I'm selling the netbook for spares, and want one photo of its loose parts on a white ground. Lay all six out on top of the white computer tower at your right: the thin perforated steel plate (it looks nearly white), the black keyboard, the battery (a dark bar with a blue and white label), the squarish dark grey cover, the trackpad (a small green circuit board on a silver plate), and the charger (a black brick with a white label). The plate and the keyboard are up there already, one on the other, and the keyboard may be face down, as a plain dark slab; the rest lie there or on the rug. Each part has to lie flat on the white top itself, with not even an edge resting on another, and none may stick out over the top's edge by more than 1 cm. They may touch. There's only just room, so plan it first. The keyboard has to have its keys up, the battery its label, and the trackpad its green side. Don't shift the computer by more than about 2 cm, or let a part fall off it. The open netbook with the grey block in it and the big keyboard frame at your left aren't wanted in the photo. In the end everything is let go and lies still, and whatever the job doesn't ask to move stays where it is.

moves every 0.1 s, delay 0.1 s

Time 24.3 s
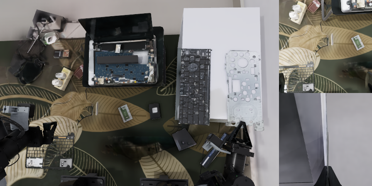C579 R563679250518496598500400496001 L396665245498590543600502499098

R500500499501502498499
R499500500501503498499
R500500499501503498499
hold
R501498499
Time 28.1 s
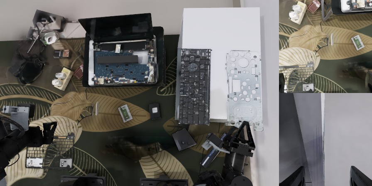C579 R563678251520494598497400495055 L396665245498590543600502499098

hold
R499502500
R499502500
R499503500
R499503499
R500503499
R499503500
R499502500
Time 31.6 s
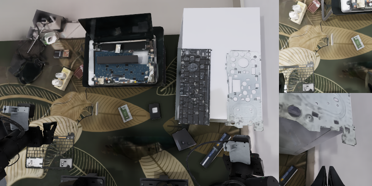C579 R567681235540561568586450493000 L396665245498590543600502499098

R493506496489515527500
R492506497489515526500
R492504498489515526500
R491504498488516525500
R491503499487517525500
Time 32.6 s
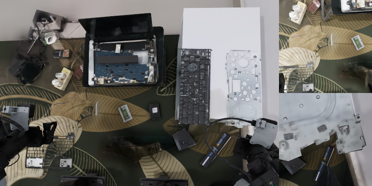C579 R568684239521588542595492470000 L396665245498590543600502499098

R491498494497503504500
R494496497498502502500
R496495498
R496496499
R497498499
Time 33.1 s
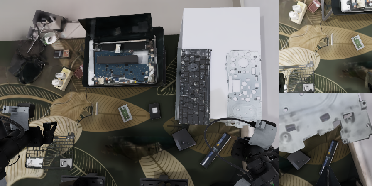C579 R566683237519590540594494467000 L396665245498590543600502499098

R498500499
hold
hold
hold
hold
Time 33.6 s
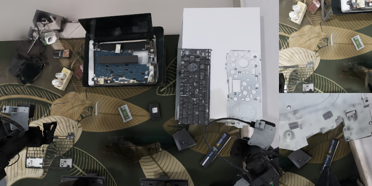C579 R565683238519590539594495468000 L396665245498590543600502499098

R500499507
R499499514
R499499519
R500501520
R502503517
R503503514
R503502513
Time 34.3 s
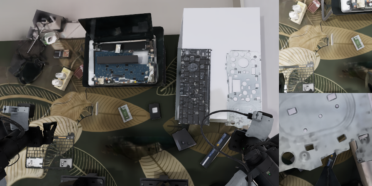C579 R564683244518590539595495469000 L396665245498590543600502499098

R504501513
R504501514
R504502513
R503502511
R503502511
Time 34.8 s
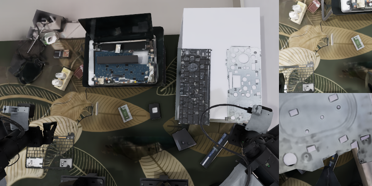C579 R564682248518590539595495468000 L396665245498590543600502499098

R504502511
R504502511
R504502508
R504502506
R504502504
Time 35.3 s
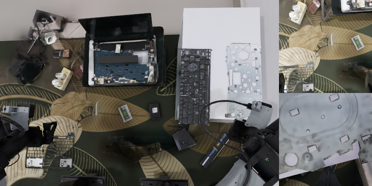C579 R564682250518590539595495468000 L396665245498590543600502499098

R504502504
R503502504
R504502504
R503502504
R503501503
R502500503
R502499503
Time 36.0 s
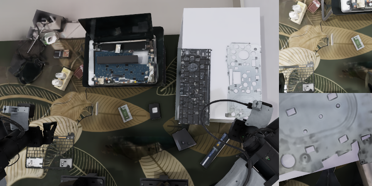C579 R565683250519591538594494467000 L396665245498590543600502499098

R502499503
R501499503
R501499503
R501499503
R501499503
R501499503
R501499503
R501499502
R500499492
R499499481
R486501474500500500500
R471501468498500501500
R464499467497500502500
R459497470496502502500
R453500474495502503500
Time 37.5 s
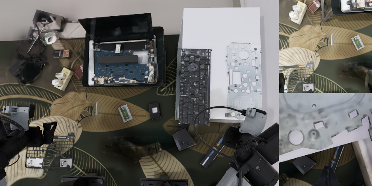C579 R559683245520589541594494467000 L396665245498590543600502499098

R450504475494503504500
R450505474494504503500
R452506474494504503500
R455507474494504503500
R468507476494505502500
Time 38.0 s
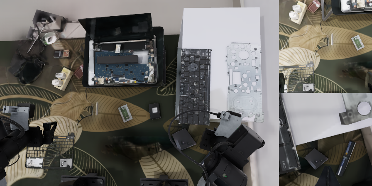C579 R540682244518589542595495469000 L396665245498590543600502499098

R474507479494505502500
R477507481494504502500
R478507482494503501500
R480506482495503501500
R484505482495503500500
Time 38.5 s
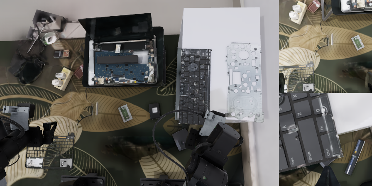C579 R531681245517589543595496469000 L396665245498590543600502499098

R487506482495503500500
R490506482495503500500
R491507482495502500500
R491506483495502500500
R491506483495502499500
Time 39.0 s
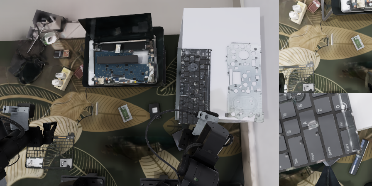C579 R526681245517588544595497469000 L396665245498590543600502499098

R494506483495502499500
R497507482495503499500
R500507481495503499500
R500507482494502499500
R500506482494502499500
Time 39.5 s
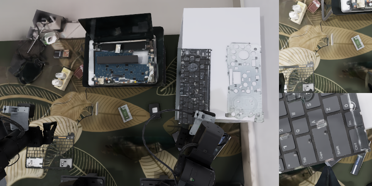C579 R525681245517588544595497469000 L396665245498590543600502499098

R500506482494502499500
R499506483495502500500
R499505486495501501500
R499504491497501501500
R500503496
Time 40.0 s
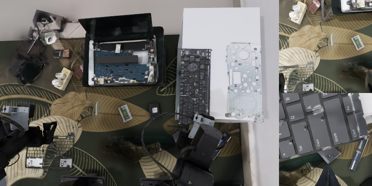C579 R525682242518590541595495468000 L396665245498590543600502499098

R500502498
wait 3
R500499507
R499500514
R499500519
R499500523
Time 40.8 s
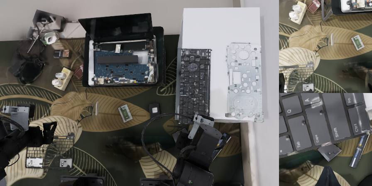C579 R524684242517591538594496467000 L396665245498590543600502499098

R500496524
R501493523504500498500
R501492519504500498500
R501493518503500499500
R501494518503499499500
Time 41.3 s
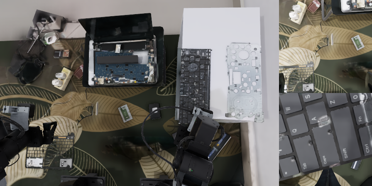C579 R524684246517591537594495467000 L396665245498590543600502499098

R501495518503499499500
R500495518503499499500
R500494519503499499500
R500493519504499499500
R500494517504499499500
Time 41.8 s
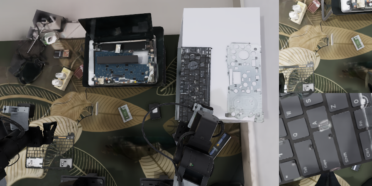C579 R525685249517591537594496467000 L396665245498590543600502499098

R500494514503499498500
R500494513503499498500
R500494513503499499500
R500495512503499499500
R500495511503499499500
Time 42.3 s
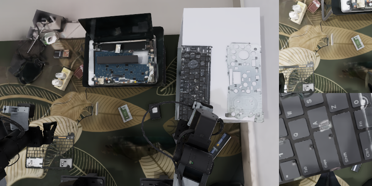C579 R525684250518591537594495467000 L396665245498590543600502499098

R500496510503499499500
R500497507
R501498504
R501499502
hold
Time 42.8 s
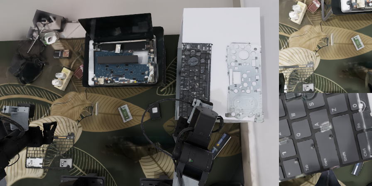C579 R525683252518590540595495468000 L396665245498590543600502499098

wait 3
R497501488
R495501476501500500500
R482506471505498499500
R470510470508497499500
R469511479508496499500
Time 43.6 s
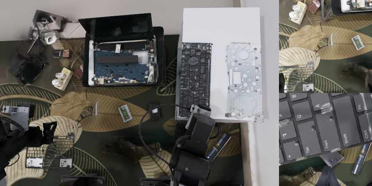C579 R520684246518588544595495470000 L396665245498590543600502499098

R468514486509496499500
R470518490510498499500
R466523488510497499500
R477515492509499500500
R480516498510500500514
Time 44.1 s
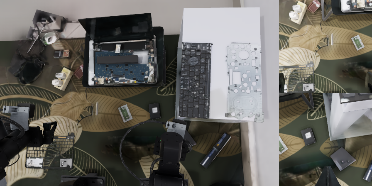C579 R504690240514582556598497480000 L396665245498590543600502499098

R479522502510500500506
R471531501510497499500
R480522502508499500500
R484520508509500500524
R485522513509499500524
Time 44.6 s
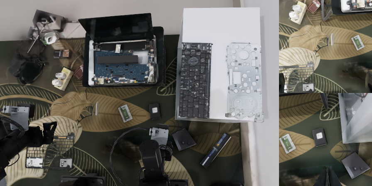C579 R494699241510577564599498486013 L396665245498590543600502499098

R479532513509497500513
R484524510508498500500
R484523514508498500526
R483524517509497501526
R479532517508495500514
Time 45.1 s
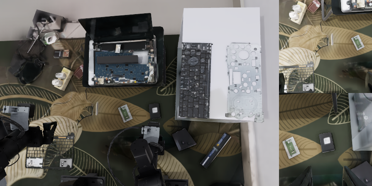C579 R486709244505572570600499494051 L396665245498590543600502499098

R485525513506496500500
R483522513507495501527
R481521514509494501527
R476529513508492501514
R483522509506494500500
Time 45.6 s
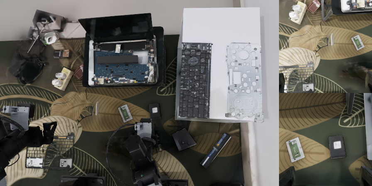C579 R477723248499571571600498502078 L396665245498590543600502499098

R482519510508494501519
R479518511510492501519
R478526508508491500511
R477530504507490499500
R474525505509489501500
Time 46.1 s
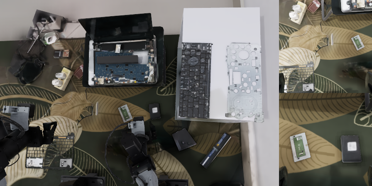C579 R468737249492569572599497514097 L396665245498590543600502499098

R475520505509490502500
R475519503510489502500
R475516502510489503500
R476516499509489503500
R484507500508493503500
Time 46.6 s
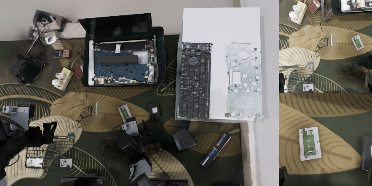C579 R460749249484567573597496525097 L396665245498590543600502499098

R485502501508493503500
R487502499507494503500
R489507496505493501500
R492508494504494501500
R493505496504495501500
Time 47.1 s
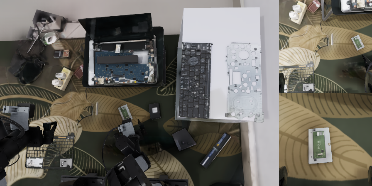C579 R455753249478562575595497531097 L396665245498590543600502499098

R494503496503495501500
R494503495503495501500
R494504495502495500500
R494506494502495500500
R496503495502496500500
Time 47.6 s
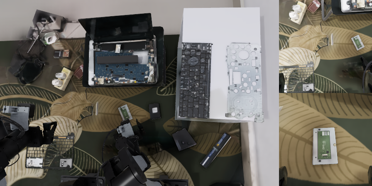C579 R453755248474560576594497534097 L396665245498590543600502499098

R497501497502497500500
R499498497501497500500
R500499497
R501500496
R502500496
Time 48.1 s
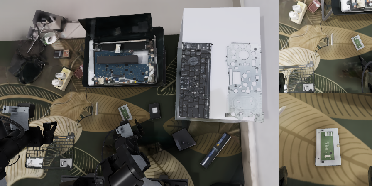C579 R451755248473559576593497536097 L396665245498590543600502499098

R502500496
R502501496
R502500498
hold
hold
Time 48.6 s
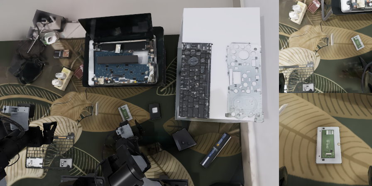C579 R452755247472560575593496538097 L396665245498590543600502499098

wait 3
R496509511500501500493
R492519522500501500493
R492518521
R493522522500501500492
R493521520500500500492
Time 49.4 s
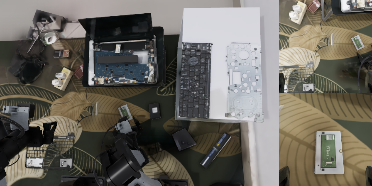C579 R449760253472559576593497537087 L396665245498590543600502499098

R493521520
R495520517500500499495
R496518514500500499495
R496518512
R498516509
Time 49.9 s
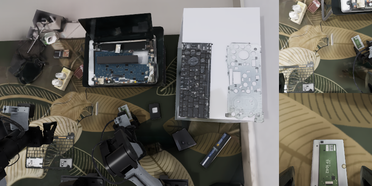C579 R446767261472558576593496537078 L396665245498590543600502499098

R500515506
R501514505
R501515504
R502512503
R501512503
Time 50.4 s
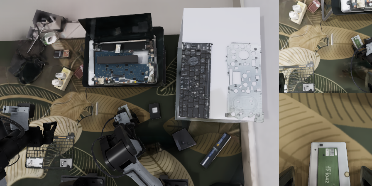C579 R445770262472559576593496537078 L396665245498590543600502499098

R501512503
R501513503
R502511502
R503509501
R503507501
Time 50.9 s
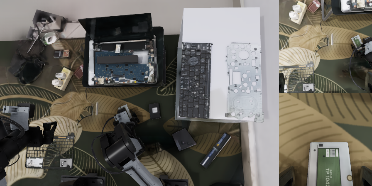C579 R445772263472559576593496537078 L396665245498590543600502499098

R503506501
R503507500
R503507500
R502506500
R502505499
R503505498
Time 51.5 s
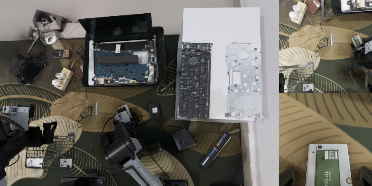C579 R445772264471557577593497537078 L396665245498590543600502499098

R503505497
R503505497
R503505497
R503505497
R503505497498501499460
R503505497498501499460
R502504497498500499460
R503504497498501499460
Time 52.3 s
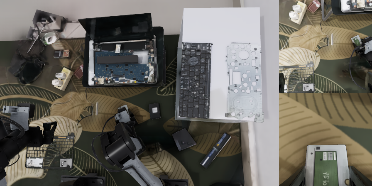C579 R445772264471557577593497537052 L396665245498590543600502499098

R503504497498501499460
R503504497498500499460
R503504497
R502504497
R502504497
R502504497
R502504497
R502504497
R502503497
R502502498
R501502498
R501502499
R501502499
R501502499
R501502499
R501502499
R501502498
R501502498
R501502498
R501502499
R501495499
R501487499501500501490
R501471499503501502490
R501455500505501504490
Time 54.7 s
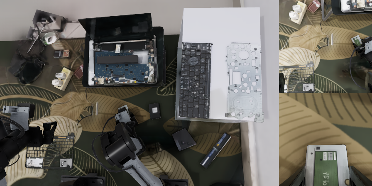C579 R446772263472559576593496537052 L396665245498590543600502499098

R503435504508504504490
R502416514513508506490
R494422525516508508490
R497419525517510508490
R505422518515511506490
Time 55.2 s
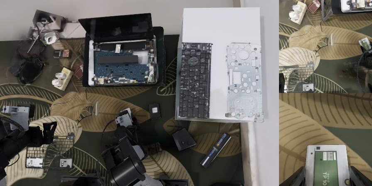C579 R452756260478560577595494532052 L396665245498590543600502499098

R513412515516513505490
R506424518516510507490
R508426518516511506490
R515430517513511504490
R520415520515513504490
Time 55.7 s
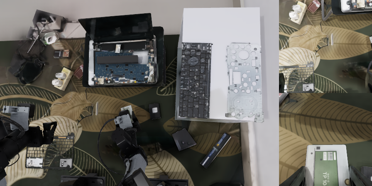C579 R458737260488556582597490521052 L396665245498590543600502499098

R512423522516510506490
R512422527515510505490
R515425528512509504490
R511433526513508504490
R512421531515507505490
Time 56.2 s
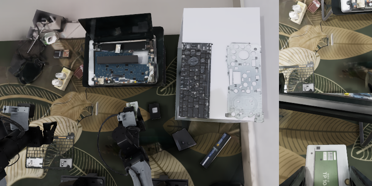C579 R467716267499552585599489507052 L396665245498590543600502499098

R514419533514506504490
R511428529513505504490
R512419533515504505490
R512418534513503504490
R507427530513501504490
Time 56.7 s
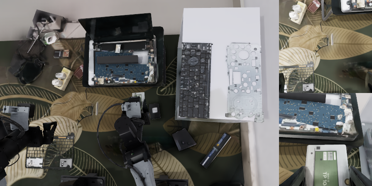C579 R475704274507553584599487499052 L396665245498590543600502499098

R511421535514502504490
R513425534511501503490
R508434529511500503490
R513426534513501503490
R515426535512500502490
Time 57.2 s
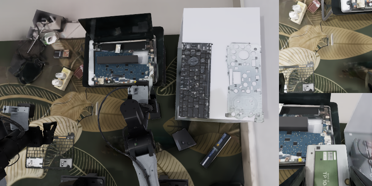C579 R484688284513553584599488493052 L396665245498590543600502499098

R509434531512499502490
R516428535513500502490
R518427536512500502490
R512433532513499502490
R514437531514499501490
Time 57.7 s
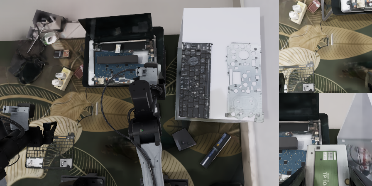C579 R494675297516555582599488488052 L396665245498590543600502499098

R512443527513498501490
R515439535513498501490
R512442529515498501490
R513445529515498501490
R514448531515497501490
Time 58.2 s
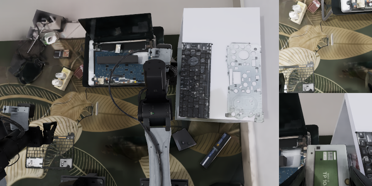C579 R502670305517557580599489487052 L396665245498590543600502499098

R519446540515497501490
R515449532516497500490
R514454532516497500490
R512457533516496500490
R517455542517496500490
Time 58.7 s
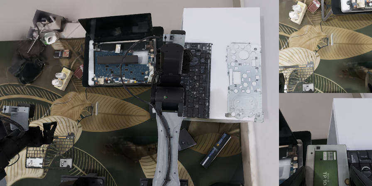C579 R512669317516558580599492487052 L396665245498590543600502499098

R514457534517496500490
R514461533517496500490
R512463534517495500490
R512462541518495499490
R510462534518496498490
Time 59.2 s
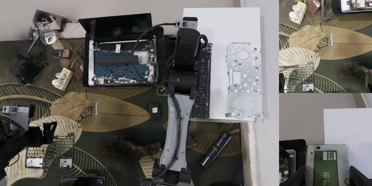C579 R521673328513558580599495487052 L396665245498590543600502499098

R506466527516496498490
R503465522515496498490
R502460524517496498490
R503461523516496498490
R501461519516497498490
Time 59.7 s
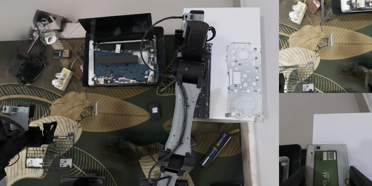C579 R524676333511559580599497489052 L396665245498590543600502499098

R499465515514497497490
R497468512513498497490
R497471512512498497490
R497474512511498498490
R497477512510498498490
R498479512510498498490
R498479512510498498490
R497479512510498498490
R497479512510498498490
R497479512510498498490
R497479512510498498490
R497479512510498498490
R498479512510498498490
R498479511509498498490
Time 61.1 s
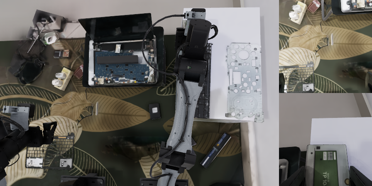C579 R524676334510558581599497490052 L396665245498590543600502499098

R498480510508499498490
R499480508508499499490
R500478505507500499490
R501480502506500499490
R500483500504500499490
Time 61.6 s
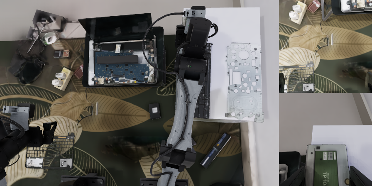C579 R524674337510554584599496491052 L396665245498590543600502499098

R500488499
R500491498
R500493498
R500496497
R500496498
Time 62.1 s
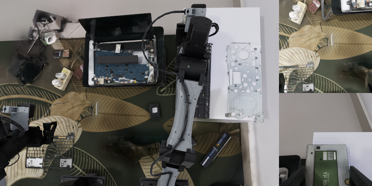C579 R524673337510552585599496491052 L396665245498590543600502499098

R500497497
R500497497
R500497498
R500497498
R500498498
R500498498
R500499498
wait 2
